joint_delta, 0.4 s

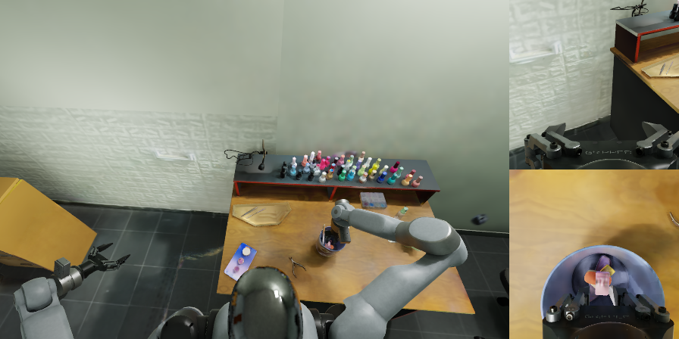R joints 59 42 -128 105 -26 37 -32, 403 -338 80, 0 0 -100, 3 100 0, 31. L joints 135 -39 -113 -91 -41 24 75, 307 589 284, 73 -39 -57, -47 -88 0, 102. Camera -69 2 1272, 62 2 -78, 0 -100 -3

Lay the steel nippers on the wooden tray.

R652500481536596590439501
